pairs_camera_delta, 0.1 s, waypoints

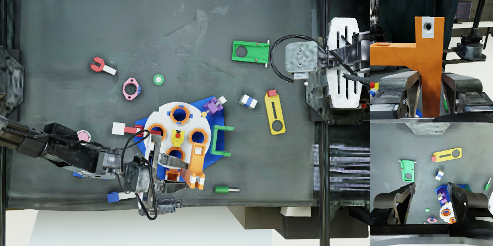R 258 -97 628, -15 3 99, -1 100 -3, 57. L 9 111 666, 98 16 15, -16 99 -3, 24. Camera 852, 6 -3 -100

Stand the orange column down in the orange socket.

R: position x=-1 y=+0 z=+0 rotation rx=-0.3 ry=+0.4 rz=+0.1 grip=+1 | L: position x=-21 y=+17 z=+17 rotation rx=-0.8 ry=+3.4 rz=-1.7 grip=-24
